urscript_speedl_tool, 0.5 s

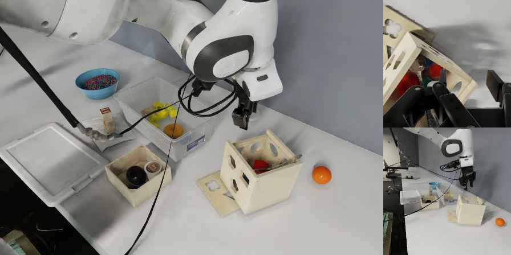R 144 457 579, 15 95 26, 47 -30 83, 54. Camera 661, 0 64 76, 100 1 0

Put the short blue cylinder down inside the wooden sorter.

speedl(in_tool([0.110, 0.003, 0.023, 0.13, -0.01, 0.10]), a=5)
rq_move(97)
